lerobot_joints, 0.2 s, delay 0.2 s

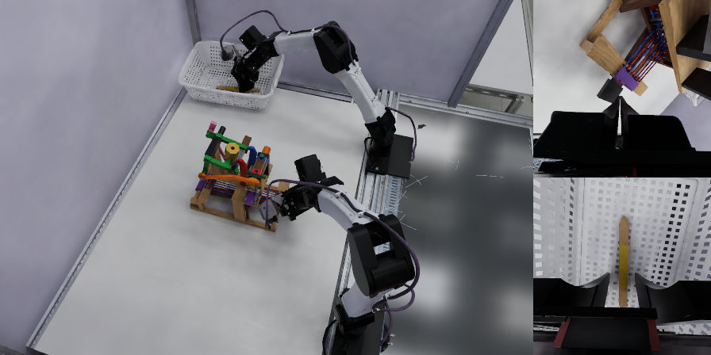R joints -20 136 108 -27 -19 -25, 546 -463 24, 63 12 -77, 18 -98 0, 45. L joints -55 87 54 -29 -20 -99, 233 19 89, 54 -17 -82, 61 -59 53, 0. Camera 126 621 1074, 16 -55 -82, -96 -28 -1
{"right_j1.pos": -20.4, "right_j2.pos": 135.9, "right_j3.pos": 107.7, "right_j4.pos": -27.1, "right_j5.pos": -18.7, "right_j6.pos": -25.0, "right_grip.pos": 53, "left_j1.pos": -54.7, "left_j2.pos": 86.9, "left_j3.pos": 54.1, "left_j4.pos": -28.5, "left_j5.pos": -20.3, "left_j6.pos": -98.9, "left_grip.pos": 0}

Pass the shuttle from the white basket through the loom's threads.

{"right_j1.pos": -20.4, "right_j2.pos": 136.0, "right_j3.pos": 107.7, "right_j4.pos": -26.6, "right_j5.pos": -18.2, "right_j6.pos": -24.3, "right_grip.pos": 47, "left_j1.pos": -54.7, "left_j2.pos": 86.9, "left_j3.pos": 54.1, "left_j4.pos": -28.5, "left_j5.pos": -20.3, "left_j6.pos": -98.9, "left_grip.pos": 0}
